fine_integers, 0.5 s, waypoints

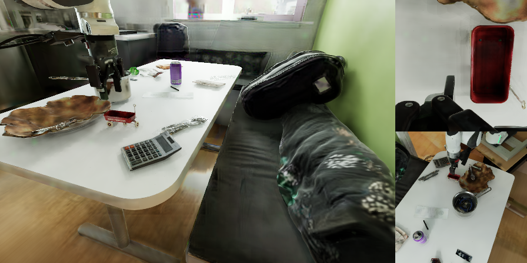R 530 71 113, 0 0 -100, 86 50 -1, 74. Camera 266 -512 321, 66 56 -50, 66 -75 3
52997,7065,11255,-15620,-27227,70,7415

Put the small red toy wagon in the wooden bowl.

53982,6397,4701,-15613,-27169,53,7363
